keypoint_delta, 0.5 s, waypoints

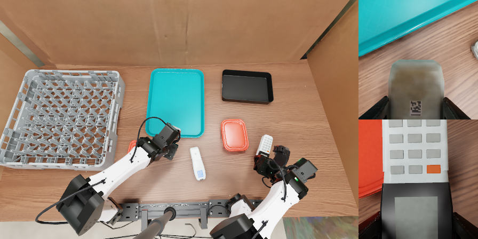R 342 823 141, -5 82 57, 92 26 -30, 53. L -53 856 209, 19 94 27, 88 -4 -48, 44. Camera 945, -1 93 37, 100 1 0

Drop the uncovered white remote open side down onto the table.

R566491508555542440485507470 L507545501452503524530498482
